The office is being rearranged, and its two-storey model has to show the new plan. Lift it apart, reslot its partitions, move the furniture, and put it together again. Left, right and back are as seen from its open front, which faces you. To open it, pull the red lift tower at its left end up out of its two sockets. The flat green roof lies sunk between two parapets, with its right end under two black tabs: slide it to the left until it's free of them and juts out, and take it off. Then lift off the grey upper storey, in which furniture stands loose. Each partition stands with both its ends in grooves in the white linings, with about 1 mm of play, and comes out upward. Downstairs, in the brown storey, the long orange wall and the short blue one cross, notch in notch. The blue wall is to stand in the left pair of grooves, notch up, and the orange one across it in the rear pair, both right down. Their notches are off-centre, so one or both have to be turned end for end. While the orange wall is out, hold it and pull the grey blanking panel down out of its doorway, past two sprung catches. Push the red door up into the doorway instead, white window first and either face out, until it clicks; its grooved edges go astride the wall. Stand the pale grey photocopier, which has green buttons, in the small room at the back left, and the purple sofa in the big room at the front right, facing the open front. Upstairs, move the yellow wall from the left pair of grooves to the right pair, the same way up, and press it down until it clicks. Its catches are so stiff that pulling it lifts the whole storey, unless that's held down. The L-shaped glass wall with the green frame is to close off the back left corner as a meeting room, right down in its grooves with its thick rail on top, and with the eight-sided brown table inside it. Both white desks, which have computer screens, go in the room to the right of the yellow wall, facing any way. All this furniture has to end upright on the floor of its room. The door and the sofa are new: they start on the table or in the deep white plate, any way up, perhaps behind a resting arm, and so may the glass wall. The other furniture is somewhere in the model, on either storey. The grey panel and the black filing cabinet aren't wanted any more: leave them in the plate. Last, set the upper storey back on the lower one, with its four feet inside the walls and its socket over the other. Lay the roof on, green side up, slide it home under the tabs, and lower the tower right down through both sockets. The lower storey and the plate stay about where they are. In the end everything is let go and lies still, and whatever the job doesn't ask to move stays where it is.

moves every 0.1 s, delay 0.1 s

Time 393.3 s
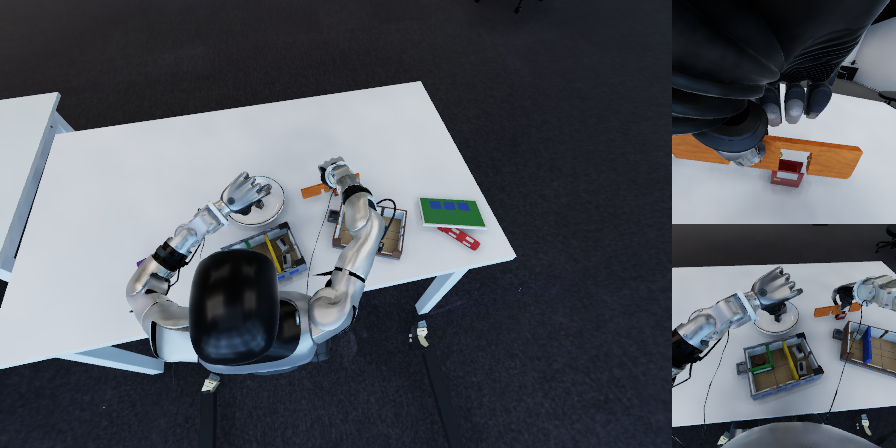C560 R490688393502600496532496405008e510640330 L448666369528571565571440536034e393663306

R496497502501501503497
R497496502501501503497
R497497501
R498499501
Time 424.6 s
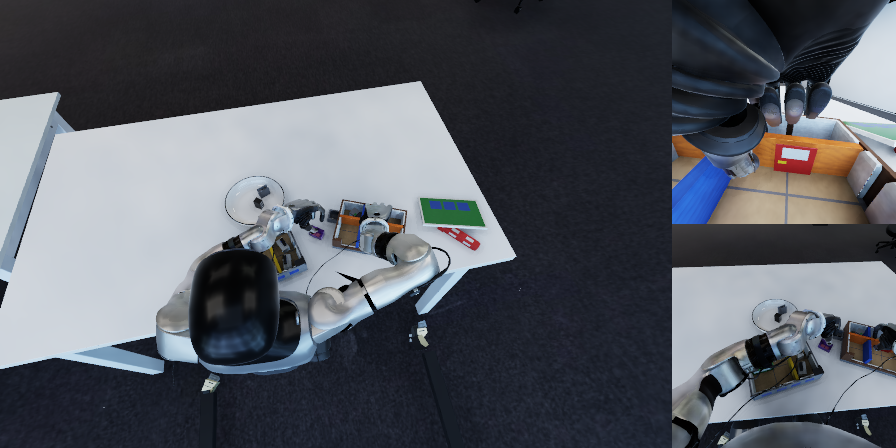C560 R519696364498599510481510402028e533636309 L482689359546587481540499592027e421668318

L475485512503493498500
L471487515504492498500
L468487516504491498500
L468486517505491497500
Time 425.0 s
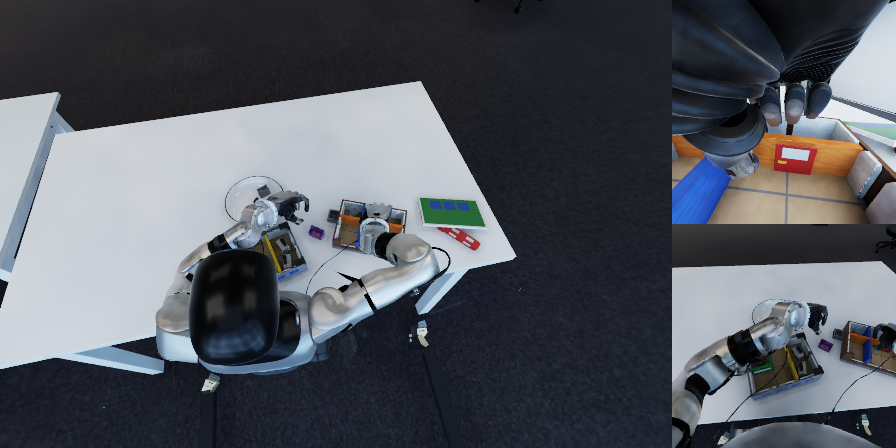C560 R519696364498599510481510402028e533636309 L472684364549587489531494595027e415667317

L469485517505492497500
L470486517505492497500
L481490510503495498500
L485492508502496498500
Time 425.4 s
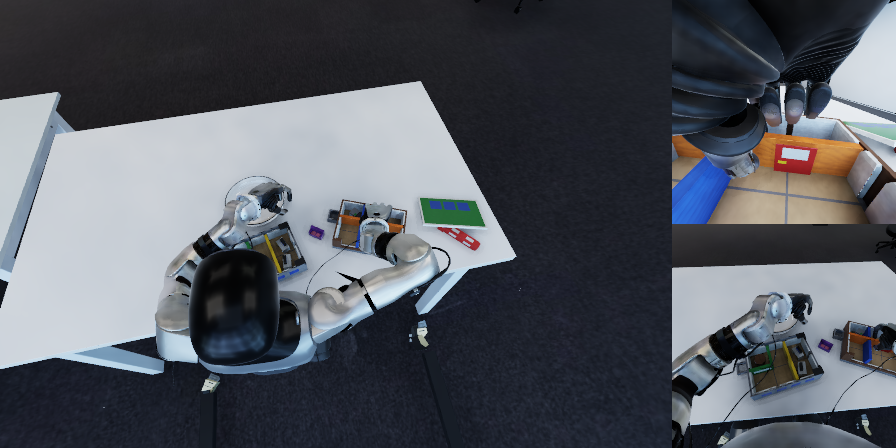C560 R519696364498599510481510402028e533636309 L461680370552586499521488597027e409666316

L486492508502496498500
L484493509502496498500
L485494508502496498500
L487496507501496499500
